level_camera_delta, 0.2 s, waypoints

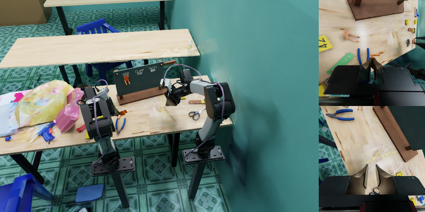R 45 858 859, -75 62 22, 20 -10 97, 24. L -239 881 798, 42 64 65, 86 -52 -4, 6. Camera 974, 0 72 70, 100 0 0

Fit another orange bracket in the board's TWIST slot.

R500500500500500500501 L549485506469487464494
